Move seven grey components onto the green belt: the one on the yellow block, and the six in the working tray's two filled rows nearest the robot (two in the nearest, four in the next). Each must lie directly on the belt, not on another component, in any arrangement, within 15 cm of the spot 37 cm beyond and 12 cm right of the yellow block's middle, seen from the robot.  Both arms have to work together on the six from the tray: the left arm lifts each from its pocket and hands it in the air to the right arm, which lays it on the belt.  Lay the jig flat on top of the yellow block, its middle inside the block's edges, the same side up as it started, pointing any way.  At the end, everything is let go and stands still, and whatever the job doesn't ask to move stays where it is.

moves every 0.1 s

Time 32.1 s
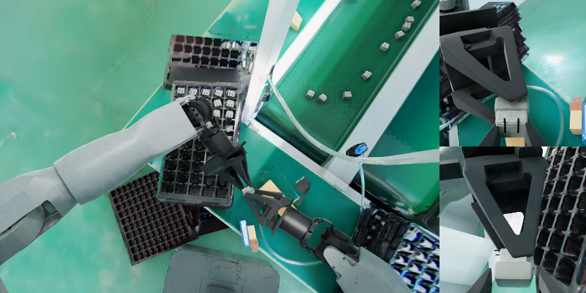C578 R514676256418519554538588527031e630650146 L514676258554521419421547460017e402634240

R495501503
R497501502500499500494
R498500501500499500494
R499500502500500500488
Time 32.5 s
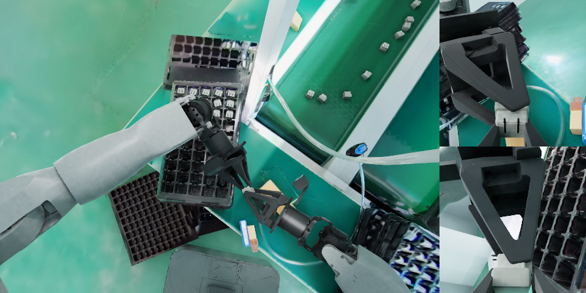C578 R513676257418519555539588527023e629650146 L514676258554521419421547460017e402634240

R499500501500500500488
R499500500500500500489
R499501501500500500490
R499501501500500500494
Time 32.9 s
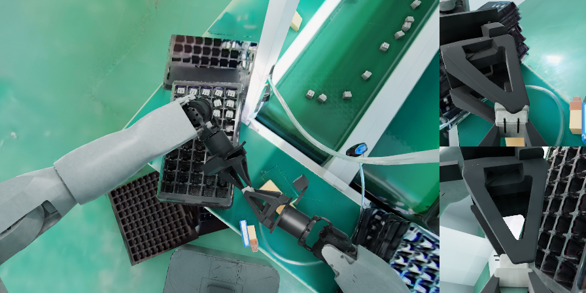C578 R513676257418519554538588527017e629650147 L514676258554521419421547460017e402634240

R499500501500500500494
R500500500500500500494
R500500500500500500504
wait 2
L501499500500500500515
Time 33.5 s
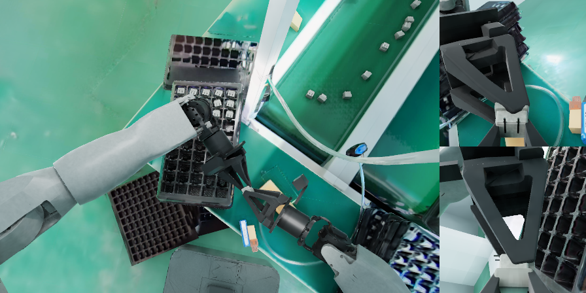C578 R513676257418519554538588527017e629650147 L514676258554521419422547460019e402634240

L501499500500500500515
L500500500500500500510
hold
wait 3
R505504504498502496500 L495499509
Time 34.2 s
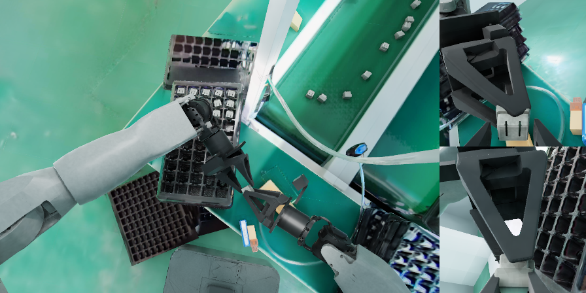C578 R513677257419520555540588526017e629650147 L514676258554521419422547460030e402633240

R510507508495505492500 L491498518
R512512519493508488500 L486500526506500505500
R510515526493509486500 L483502530512500509500
R510518535494510484500 L481501528516500511500
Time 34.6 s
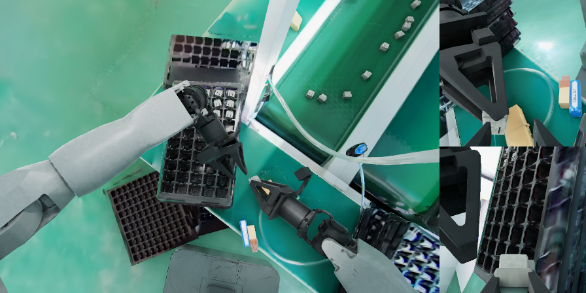C578 R519684265432541561559580512017e627651151 L510677267552533421418545465030e402630242

R509520538494511484500 L482501525517500512500
R511524540495512484500 L479503523518500512500
R512525542496511484500 L480504520518501512500
R516527545498512483500 L481504519518501511500
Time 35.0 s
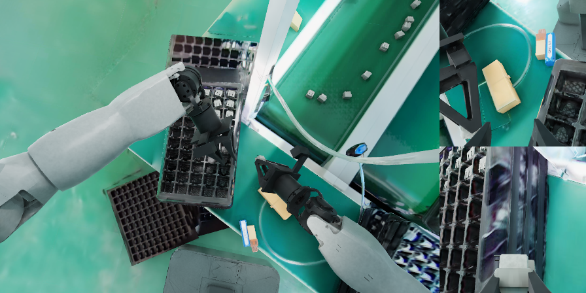C578 R525696281456561566577563494017e620656163 L503679276543560433411539477030e398623244

R518527546499512482500 L481503520518501511500
R519528547500512482500 L480503521518502510494
R520529548501511482500 L478504521519502510494
R522528548503511483500 L478504522519502510495
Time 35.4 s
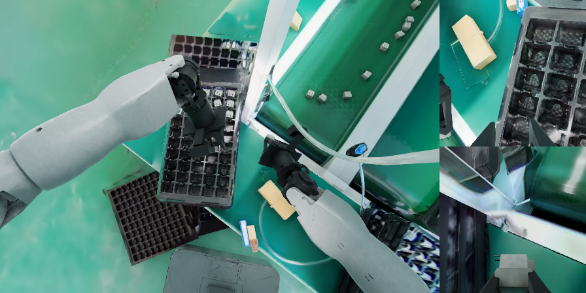C578 R534709299485568571589540480017e609659175 L496681284531581451405530489024e395618244

R524528548504510483500 L477505522518502510500
R526527547505509483500 L476505524518503509500
R527527547506509483500 L475505525519503509500
R529524548508509484500 L473506526519504508500
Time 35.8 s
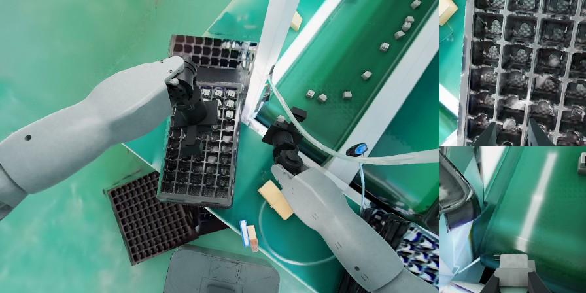C578 R546721317512563577594519470017e597661187 L487683295518595475402519500023e392615244

R529523548508508484500 L472507527519504508500
R530520547510506485500 L469508530519505508500
R531516547512504485500 L468509531518505507500
R528510541512502488500 L467513531517506506500
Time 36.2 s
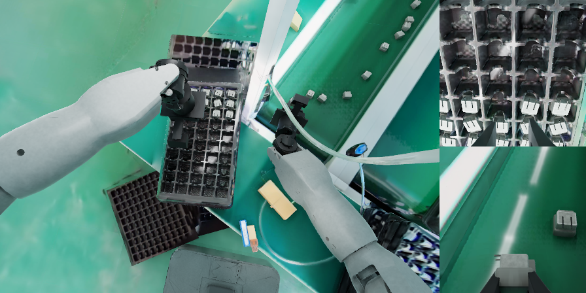C578 R559729335529546584594504465017e583660198 L477685308508600502401507512023e388615241

R525506537511500490500 L466517531516507505500
R516505527508499494500 L471522523512505504500
R508508519504500498500 L476526517508503503500
R501506509 L486525508503501502500
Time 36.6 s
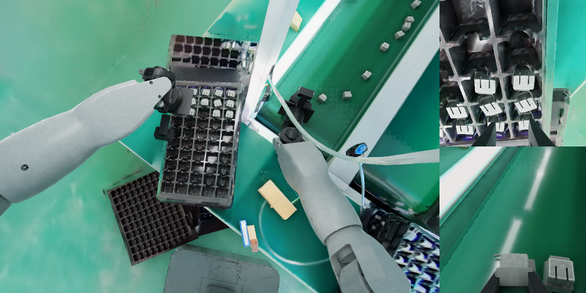C578 R566732345532535588594500466017e571659205 L468693318504598518402500520023e385617239

R496502503 L492523501e501498501
R496500501 L497517498e501495503
L499509501
R502500500 L502499504
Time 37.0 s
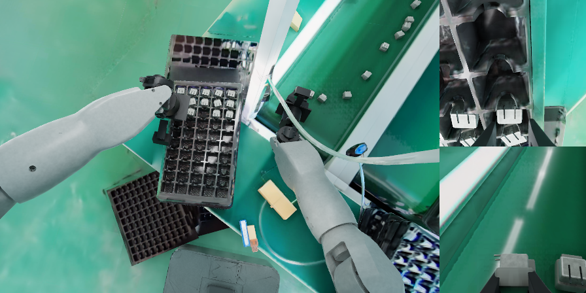C578 R564732346531535588594501466017e569659206 L465700316503599516402499520023e385617239

R502500500 L501498503
L500499502
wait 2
R500505500497500501500 L500507502
R501510500495500501500 L501514502500499499500
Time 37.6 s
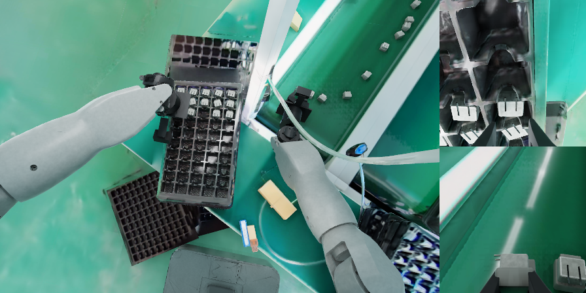C578 R566733346531537587594500466017e569659206 L466700318503598518402500519023e386617239

R501511500494500502500 L501518500
R497510500495500502500 L501520497
R496508500496500502500 L500517496
R495506500497499502500 L500512497
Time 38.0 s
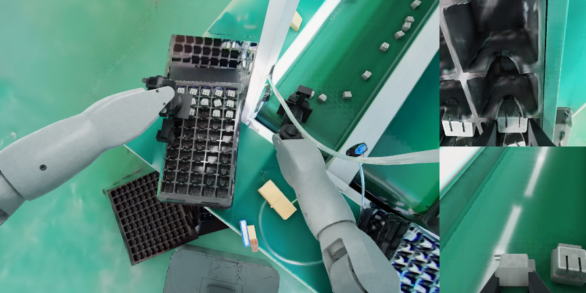C578 R566737346531543585594500466017e566658207 L467705319504598518402501519023e387619239

R496504500 L499507497500500501495
L499506497500500501495
L499506497
L498505497
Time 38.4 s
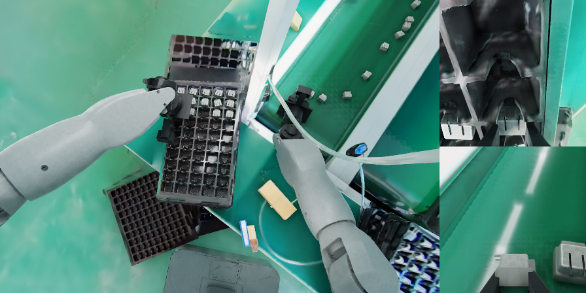C578 R566738346530544585594500466017e566658208 L467705319504598519402500518018e387620239

L499505497
L499505497
R499500500500500500514 L499504497499500500494
R500500500500500500514 L499504497499500500494
R500500500500500500510 L499503497499500500491
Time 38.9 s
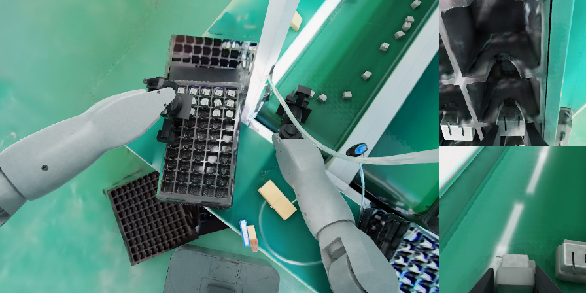C578 R565738346530544585594500466029e566658208 L467705319504598519402500518017e387620239

L499503498499500500494
L499503498499500500494
L499502498500500500504
L499502499
R501496498501500499500 L500499501
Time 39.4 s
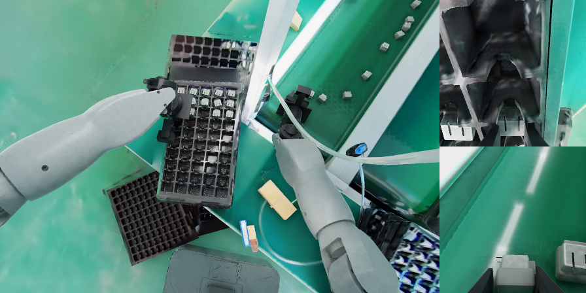C578 R565737346530544585594501466029e567658207 L467705319504598519402500518017e387620239

R502493496502500499500 L501496503
R501488494504500499500 L500492504
R505487491505500497500 L500488505
R504487490505500497500 L501483504
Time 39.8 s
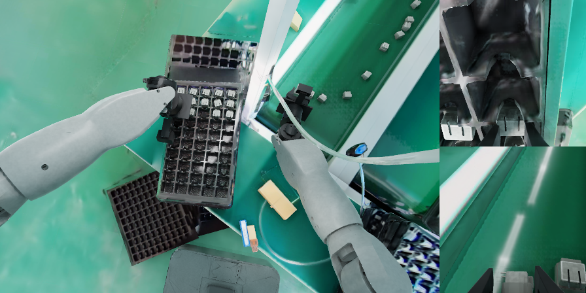C578 R564730345531538587594502466029e573658205 L466705319504598517402500518017e387619239

R500489489505500497500 L501479505
R488493481497500501500 L501475506
R477496473490500505500 L501471508
R468493463487498511500 L499466508
